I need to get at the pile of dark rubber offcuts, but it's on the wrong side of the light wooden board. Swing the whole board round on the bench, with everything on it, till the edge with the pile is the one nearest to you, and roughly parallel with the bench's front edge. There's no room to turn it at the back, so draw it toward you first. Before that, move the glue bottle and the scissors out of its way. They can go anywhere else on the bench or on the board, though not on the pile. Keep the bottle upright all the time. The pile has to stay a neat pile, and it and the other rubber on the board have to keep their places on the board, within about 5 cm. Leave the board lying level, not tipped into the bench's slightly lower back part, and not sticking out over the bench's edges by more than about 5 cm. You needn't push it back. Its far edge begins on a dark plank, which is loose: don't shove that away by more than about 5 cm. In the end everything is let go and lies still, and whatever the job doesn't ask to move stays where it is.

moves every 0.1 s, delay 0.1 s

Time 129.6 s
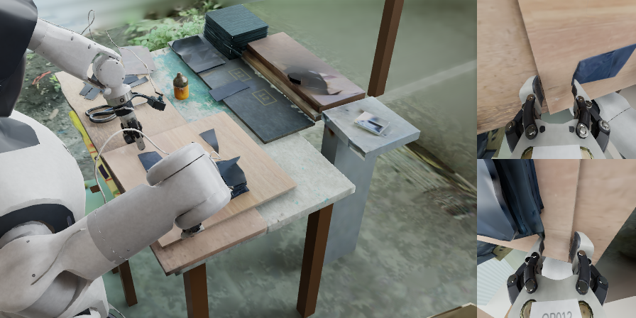C541 R469755474492596527548528417051e482643397 L428756555528594482545471416058e351647548

L501499498
L501499498
R498499503501497502500 L503497495498499499500
R495498506503494504500 L505495493497499499500
R496497508502496503500 L506495491497499499500
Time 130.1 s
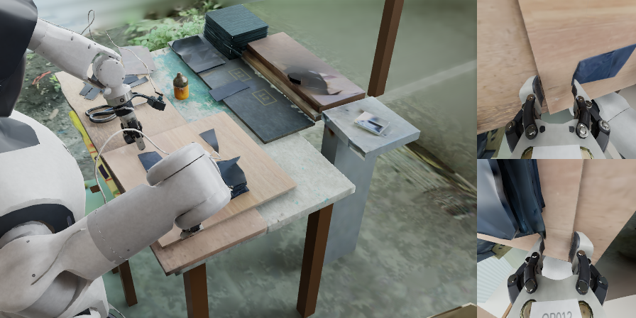C541 R468755474489596527550529418051e482643398 L428756555528594482546470416058e351647548

R495496510 L507495489
R493496509 L507495490
R492496509503500500500 L506495490498502498500
R490496508503501500500 L505495490498503498500
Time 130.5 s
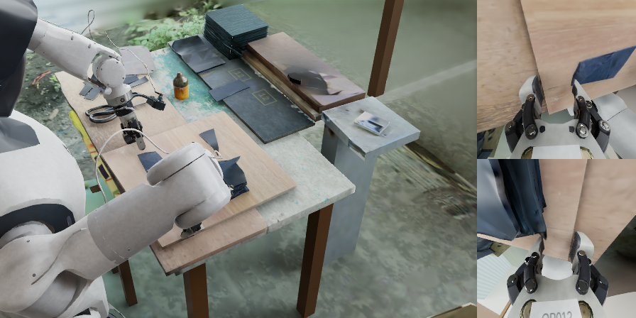C541 R468755474488596526551528419052e482644398 L428756555527594482548470417059e351647548

R487496507503501501500 L504495491498504498500
R483496506503501502500 L503495491498504498500
R479496505502501503500 L502495492498504499500
R476496504502501503500 L501496493498505499507
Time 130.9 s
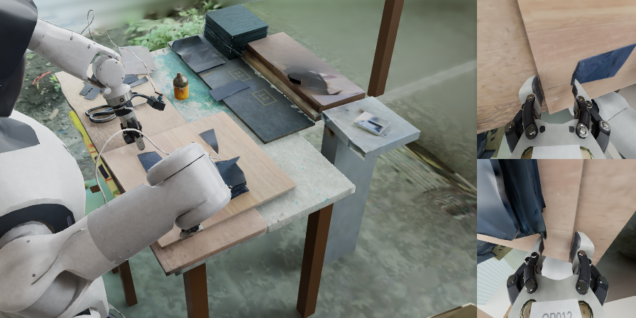C541 R467755474491596527548528417053e482644398 L427756555527594481545470416059e351648548

R476496505503501503500 L502496493498505498500
R476496505503501503507 L502496493498504498500
R500500500500500500500 L500500500500500500500
R500500500500500500500 L500500500500500500500
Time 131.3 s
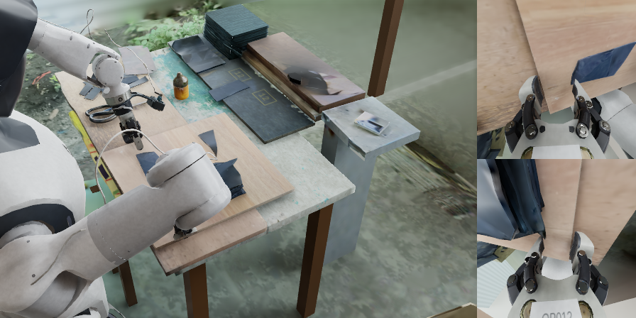C541 R464755473493596527546527415053e482643397 L427756555527594480542470415059e351648548

R507500502 L501499498
R505499502 L501499498
R504499502 L501499498
L501499498
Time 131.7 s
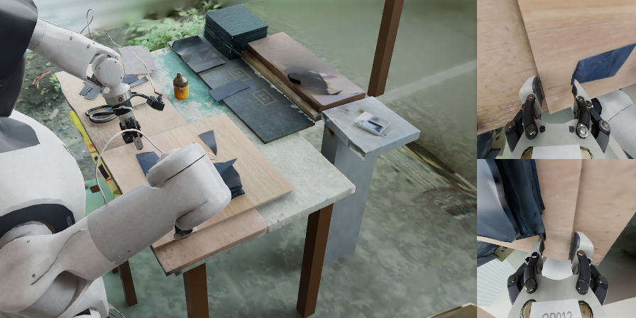C541 R465755473492596527546528415051e482643397 L427756555527594480542470414058e351648548

L501499498
R499499503502498502500 L503497496499500499500
R497498506503495503500 L504496493498499499500
R496497508503497502500 L506496491
R495496511 L507496488
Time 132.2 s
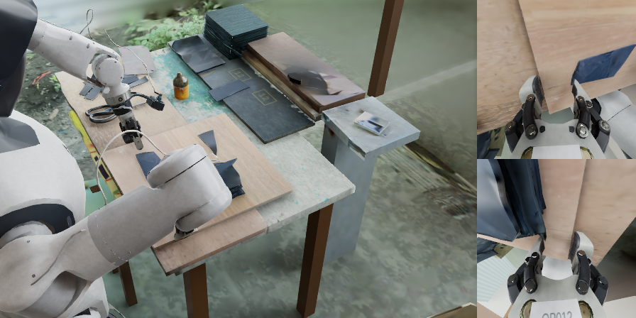C541 R464755473489596527548529417051e483644397 L427756555527594481544470415058e351648548

R494496510 L506496489
R493496509 L505496489498502498500
R491496508502500501500 L504496490497503498500
R489496507502501501500 L504496490497503498500
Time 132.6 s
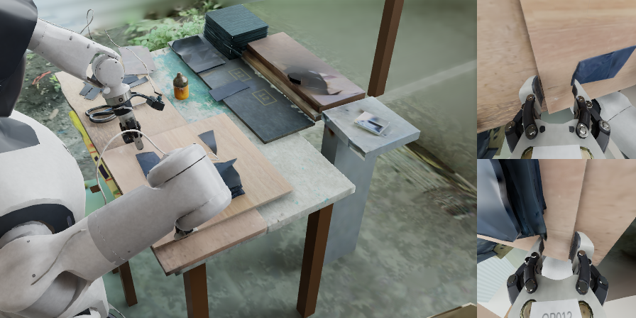C541 R464755474490596527547528417053e483644397 L427756555527595481544471415059e351648548

R485496507503501501500 L503496491498504498500
R481496506503501502500 L502496492498504499500
R478496506503501503500 L501496492498504499500
R477496505502501504500 L501496492498504499500
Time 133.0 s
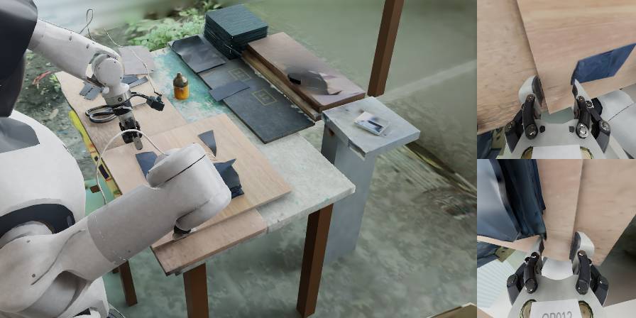C541 R463755474493596528545528415053e482644397 L426756555527594480542470414060e350648548

R478497505502501504500 L501496492497504498500
R478497506502501504500 L501496492497504498500
R478496506502501504500 L501497492498504499500
R477496506502500504500 L501497492498505499500
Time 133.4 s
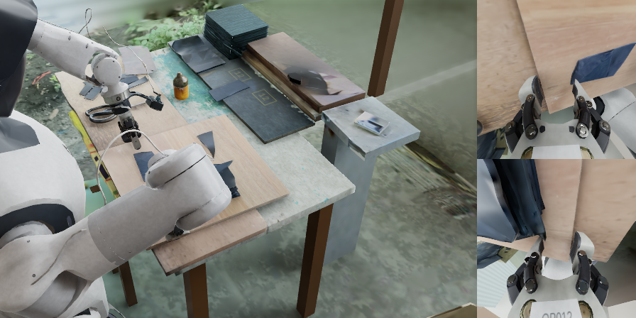C541 R459755473493596527541528413053e483644397 L425756556526594479539470413060e350648548

R478496506502500503500 L502496492498505499500
R479496507502501503500 L502497492498504499500
R479496507502501504500 L501497492498504499500
R500500500500500500500 L500500500500500500500
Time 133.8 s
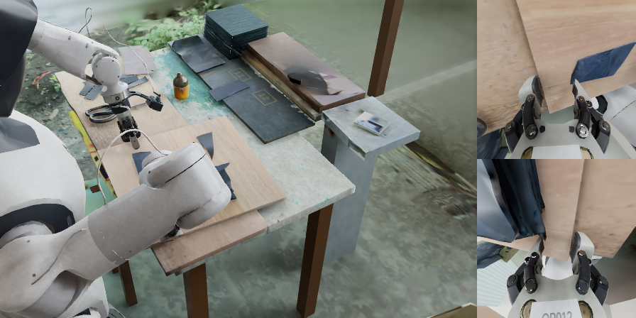C541 R456756472492596526539527412053e482644398 L424756556525594478535470411060e350648548

R500500500500500500500 L500500500500500500500
R506500501 L505499496
R505499502 L505499495
R504499502 L505499496
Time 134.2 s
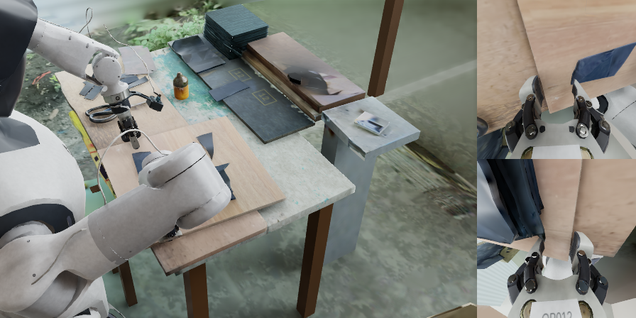C541 R456756471492596526538527412051e482644398 L425756556525594479535471411058e350648548

R502499502 L504499496
R501499502 L503499496
R501499502 L503499496
R501499502 L503499496
R499498504503498501500 L504498494498499499500
R497497507505495502500 L506497492497498498500
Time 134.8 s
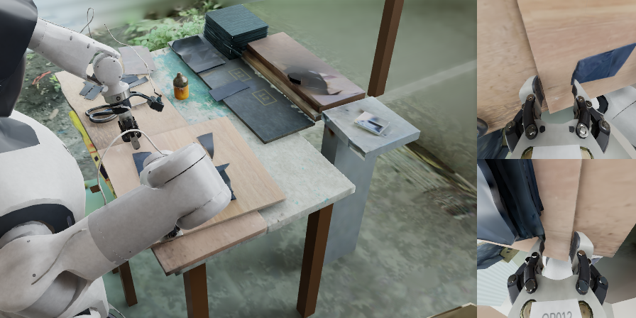C541 R456756471491596526538527412051e482644398 L425756556525595479535471411058e351647548

R497496509504497501500 L507497489497499498500
R496495511 L507496487
R495495510 L507497487
R494496509502500501500 L506497488498502498500
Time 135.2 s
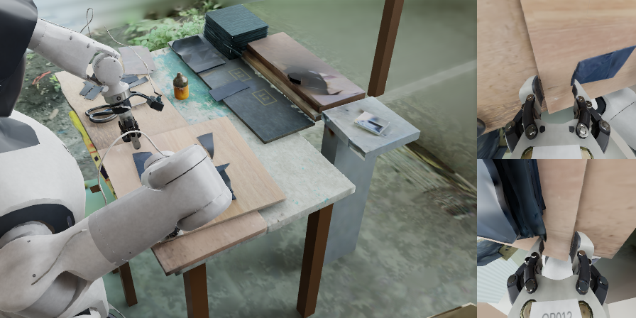C541 R456756472490596527541528413053e483644397 L425756556525595479538471412059e351648548

R492496509502501502500 L505496488498503498500
R489495508503501502500 L505496488497503498500
R486495508503501502500 L504497489497504498500
R482495507503501503500 L503497490497504498500
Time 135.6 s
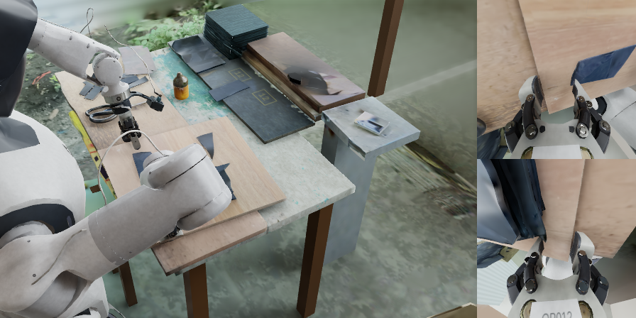C541 R456756472492596527539528412054e483644398 L425756556525595479536471412060e351647548

R478496507502501504500 L502497490497504499500
R500500500500500500500 L500500500500500500500
R500500500500500500500 L500500500500500500500
R506500501 L501499497
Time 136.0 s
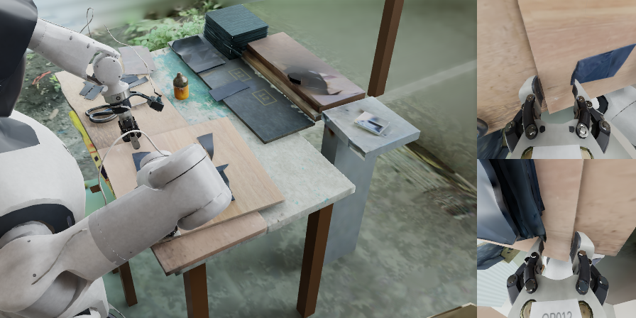C541 R455756471492596526537527411053e483644398 L425756556525594478535470411059e351648548

R505499502 L501499497
R504499502 L501499497
L501499497
L501499497
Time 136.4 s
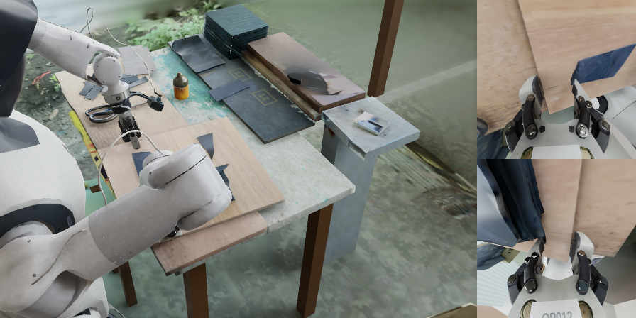C541 R456756472492596526536527411052e483644398 L425756556525594478535470411059e351648548

R499498503502498501500 L502498495498500499500
R497497505504495502500 L503497493497500499500
R496496508503497502500 L504497490497500499500
R495495510 L505497488
R495496509 L505497488
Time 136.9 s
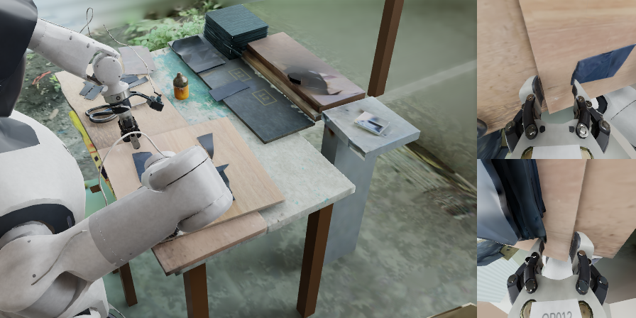C541 R456756472490596527539529413052e483644397 L425756556525594478536470412059e351648548

R493496509 L504497489498502499500
R491496508503501501500 L503497489498503499500
R489496508503501502500 L502497489498503499500
R485496507502501503500 L502497490497504499500
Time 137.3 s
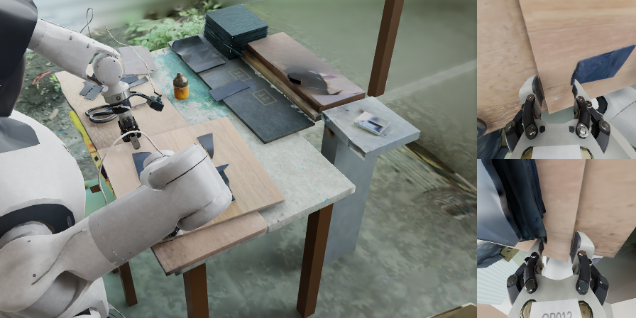C541 R456756472491596527538528412054e483644398 L425756556525594479536470411059e351648548

R482496507502501503500 L501497490497504499500
R479496506502501503500 L500497491498504499500
R478496506502501504500 L501497491498505499500
R478496506502501504500 L501497490497505499500
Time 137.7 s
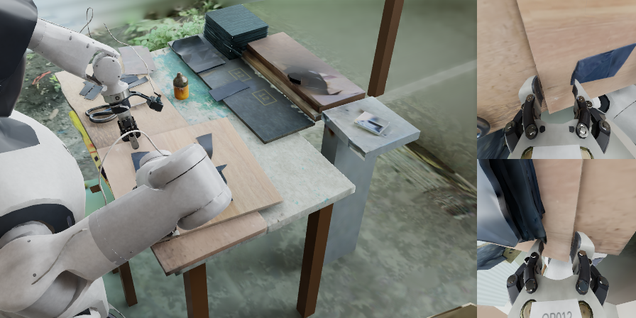C541 R454755472492596526535528410054e483644398 L424756556524594478533471410060e351648548

R479496506502501504500 L501497491497505499500
R500500500500500500500 L500500500500500500500
R500500500500500500500 L500500500500500500500
R507500501 L501499497
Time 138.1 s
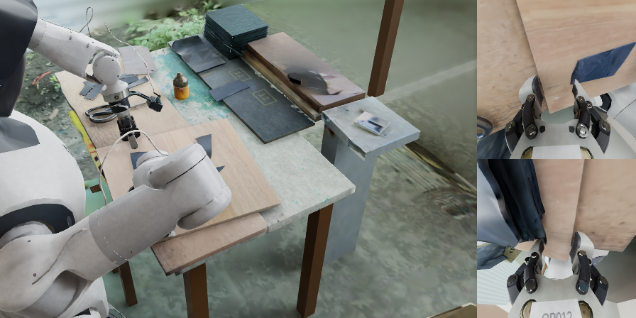C541 R452756471491596526534527410052e483644398 L423756556524594477531470410059e351648548

R504500500 L501499496
R503500500 L501499496
R502500500 L501499497
L501499497
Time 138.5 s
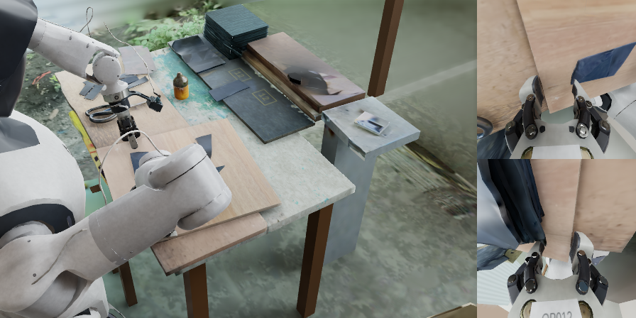C541 R453755471491596526533527409051e483644398 L423756556524594477531470410058e351648548

R500500503502497501500 L502498494498500499500
R498499505504495502500 L503497492497498499500
R497498507503497502500 L504497490498499499500
R496497509 L505497487
R495497509 L504497487
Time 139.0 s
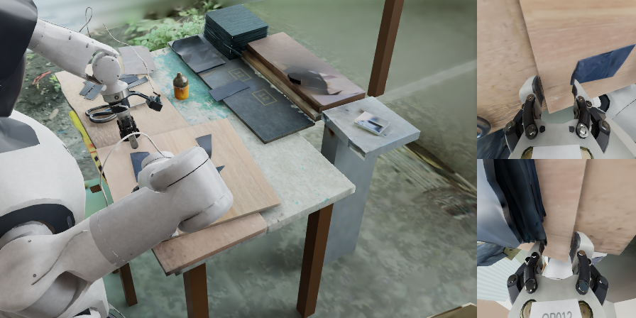C541 R453755472489596527536529411052e483645397 L424756556524594477533470410059e350648548

R494497508 L504497488497502499500
R492497507502501501500 L503497489497503499500
R489497507 L503497489497503499500
R486497507502501502500 L502497490497504499500
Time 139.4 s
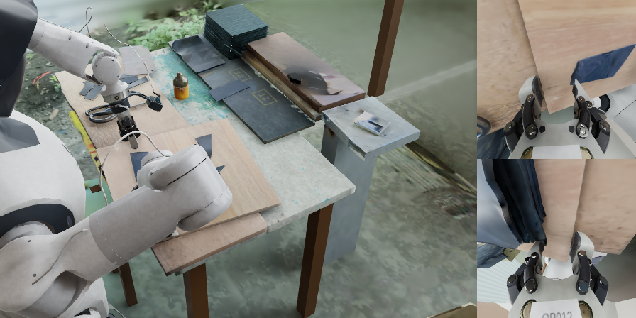C541 R453755472490596526535528411053e483645398 L424756556524594478532470410060e350648548

R483497506502501503500 L501497490497504499500
R479497506502501504500 L501497491498504499500
R477496505502501504500 L500498491498504499500
R500500500500500500500 L500500500500500500500
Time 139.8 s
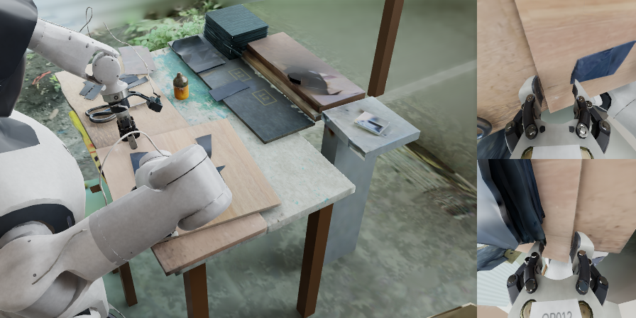C541 R454756471492596526532527409053e483645398 L423756556524594476529470409060e350648548

R500500500500500500500 L500500500500500500500
R507500501 L501499498
R504500501 L501499497
R503500501 L501499497
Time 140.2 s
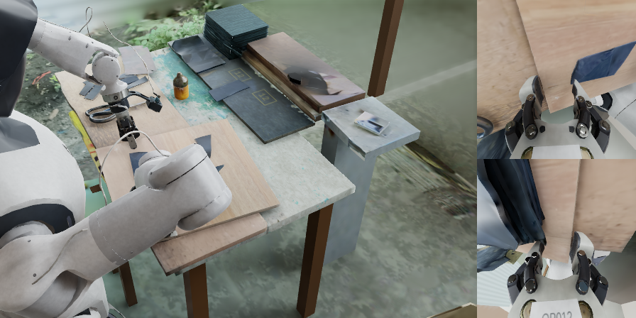C541 R453755471492596526531527409051e483645398 L423756556523594477529470409058e350648548

L501499497
L501499497
R499499503502497501500 L502498495498499499500
R497499505504494503500 L504498493498497499500
R496498507503496502500 L505498490
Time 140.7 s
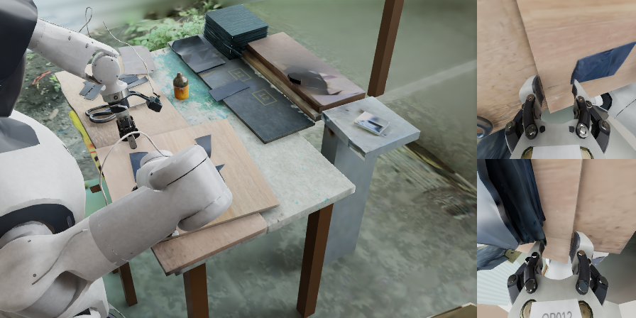C541 R454755472490596527534528410051e483645398 L423756556524594477531470410058e350648548

R496497510 L505497487
R494497509 L504497488498502499500
R493497508 L504497488497503498500
R491497508502501502500 L503497489497503498500
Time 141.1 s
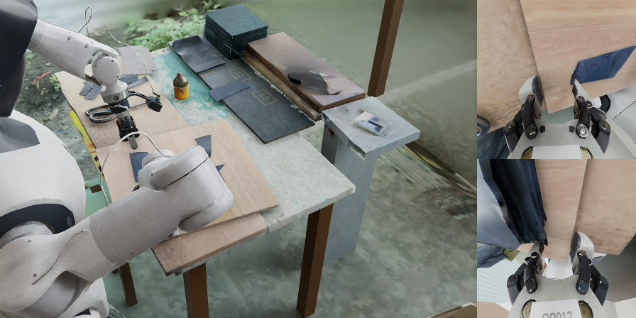C541 R454755472490596526535528411053e483645398 L423756556524595478533471410059e350648548

R489497507502501502500 L503497490497503499500
R485497507502501503500 L502497490497504499500
R482497506502502503500 L501497491497504499500
R478496506502502504500 L501497492498504499500
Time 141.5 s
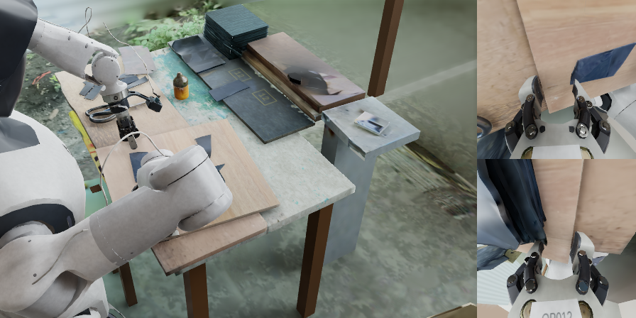C541 R454756472491596526533527410053e483645398 L423756556524594477530470409060e350648548

R500500500500500500500 L500500500500500500500
R500500500500500500500 L500500500500500500500
R506500501 L501499498
R503500501 L501499497
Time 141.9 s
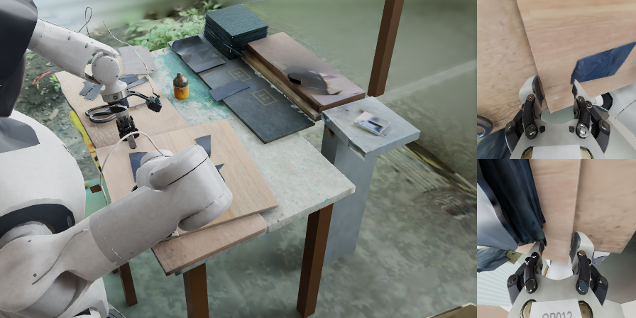C541 R454756472492596526531527409052e483645398 L423756556523594477529470409059e350648548

R503500501 L501499497
L501499497
L501499497
L501499497
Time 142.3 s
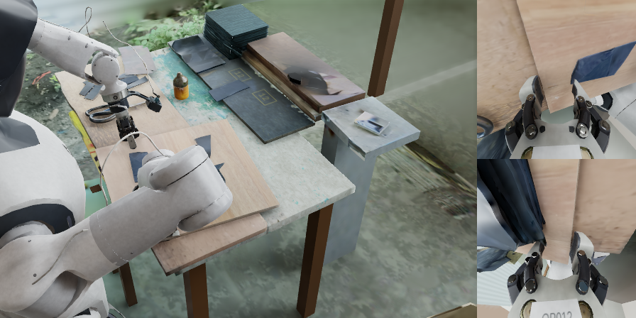C541 R455756472492596526531527409051e483645398 L423756556523594477529470409058e350648548

L501499497
R499499503502497501500 L502499495498499499500
R497498505504494502500 L504498493497498499500
R496497507503496502500 L505498490498498499500
R495496510 L505498488
R494496509 L504497488
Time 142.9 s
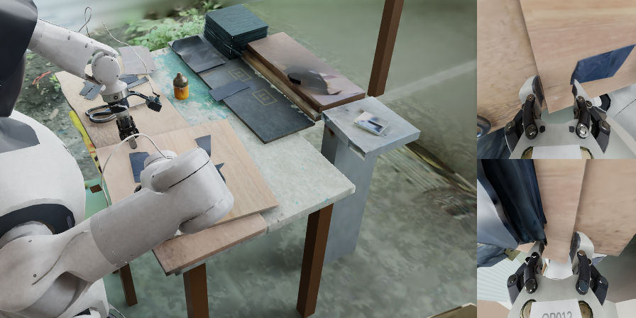C541 R455755472489596527535529411052e483645397 L423756556524594477532470410059e350648548

R493496508 L504497488497502499500
R491496507503501502500 L503498489497503499500
R489497507502501502500 L502498490497504499500
R486497507502501503500 L502497490497504499500
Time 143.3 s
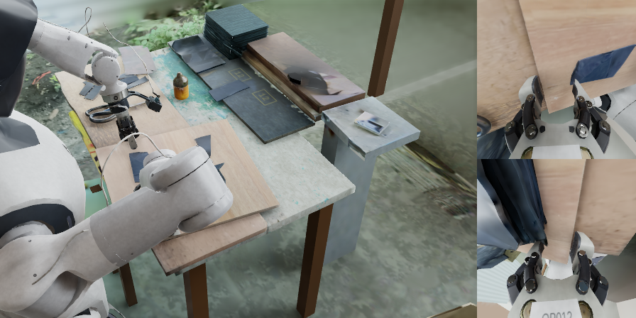C541 R455755472490596526534528410053e483645398 L423756556524594477531471410060e349648548

R482496506502501503500 L501498491498504499500
R479496506502501504500 L501498492498504499500
R476496506502501504500 L501498492498504499500
R500500500500500500500 L500500500500500500500
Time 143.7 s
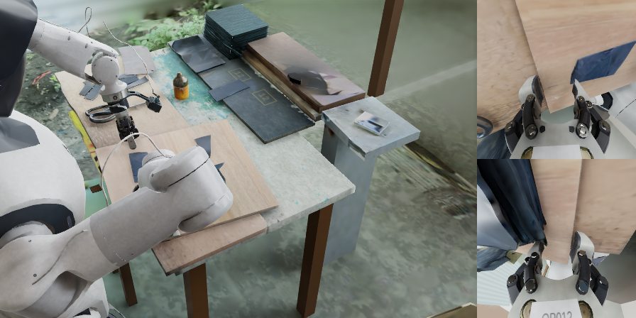C541 R455756472492596526530527409053e483645397 L423755556523594476528470409060e350648548

R500500500500500500500
R500500502 L504499495
L505499494
L504499495
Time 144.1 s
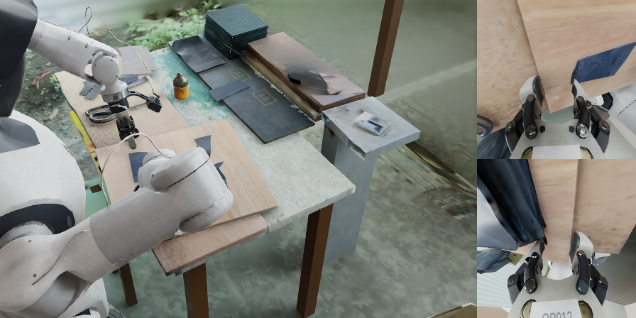C541 R456755472493596526529527408050e483645397 L423756556523595477529471409058e350648548

L503499495
L503499495
L503499495
R496501503502496502500 L505498492497500498500
R494501506504492504500 L506498490496499498500
R494499508503495503500 L506497488497499498500
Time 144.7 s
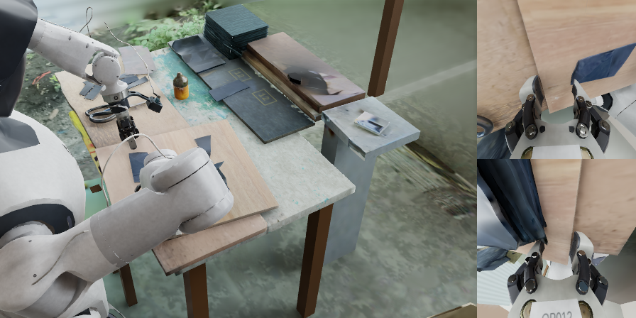C541 R456755472490596527533528410051e484646397 L423756556523595477530471409058e350647548

R494497510 L507497486498500498500
R492497509 L506497486497501498500
R491497508 L505497486497502498500
R489497508502500502500 L505497487497503498500
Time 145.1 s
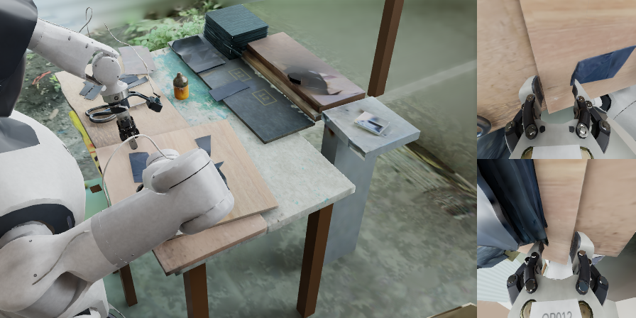C541 R456756473489596526534528410053e484646397 L423756556523595478532471410060e350648548

R487497507502501503500 L504497487497504498500
R484497507502501503500 L504497488497504498500
R480497507503501503500 L503497489497504498500
R477497506502501504500 L503497490497505498500
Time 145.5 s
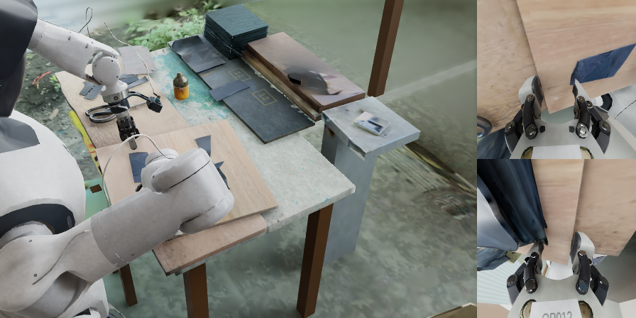C541 R456756473491596526532527409054e484646397 L423756556523595477529471409060e350648548

R474497506502501505500 L502497490497505499500
R500500500500500500500 L500500500500500500500
R500500500500500500500
R494501503
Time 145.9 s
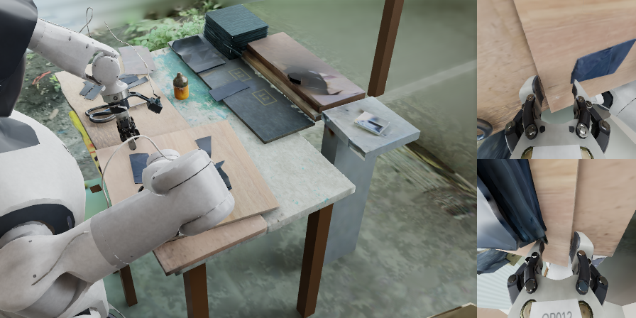C541 R459755472494596526530526408051e484646396 L423756555523594475527469409058e350648548

R494501501
R494501501
R494501501
R494501501
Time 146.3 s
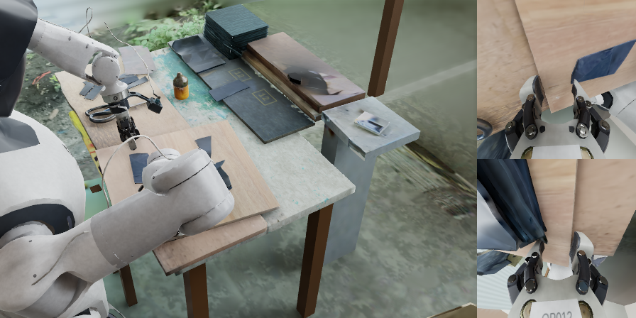C541 R459755472494597525529526408051e484646396 L423756555523594476527470409057e350648548

R491501504503495504500 L502499497499498500500
R489500507505490506500 L503499494498496500500
R489499509504494505500 L504498492499497500500
R490497511502498503500 L504498489
R489498510502499502500 L503498490
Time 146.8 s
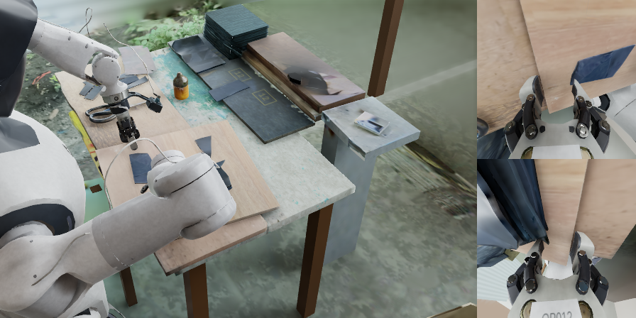C541 R458755472489596527535529411054e485647395 L423756555524594477532470410058e350648548

R488498509502500502500 L503498491498502499500
R485497509503500503500 L502498491497503499500
R483497508503500503500 L501498492497504499500
R480497508503501504500 L501498493498504499500
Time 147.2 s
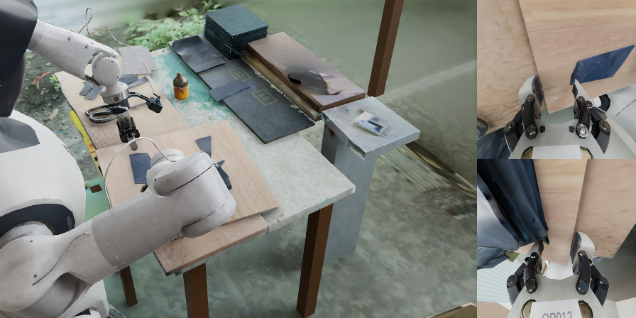C541 R458755472490596526534528410055e484647396 L423756555524594477531470410060e350648548

R476497508502501505500 L500498494498504499500
R500500500500500500500 L500500500500500500500
R500500500500500500500 L500500500500500500500
R504500500 L500500497
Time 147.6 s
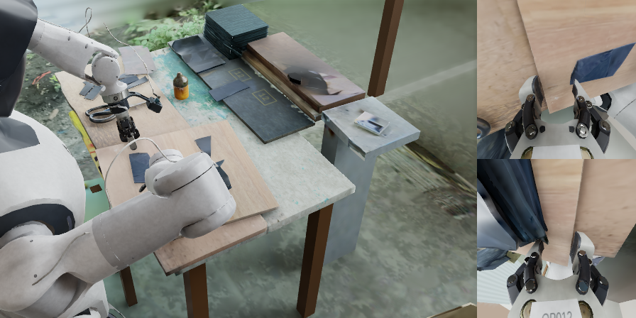C541 R458756472490596526532528409053e485647396 L423756555524594477530470409059e350648548

R502500501 L500499497
L501499497
L501500497
L500500497
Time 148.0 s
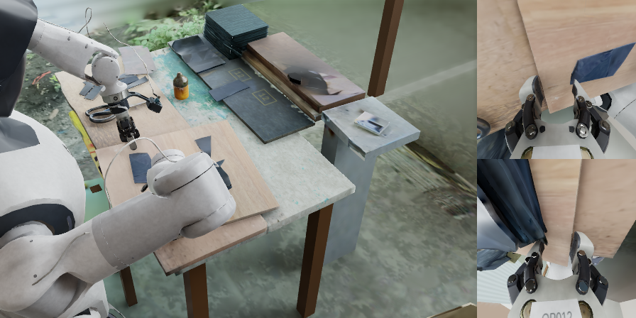C541 R459756472490596526531528409052e485647396 L423756555524594476529470409059e350648548

R499499503502498501500 L501499495498500500500
R497498505504495501500 L503498493498499499500
R496497508503497501500 L504498491
R495496510 L504498488
R494496510 L503498489
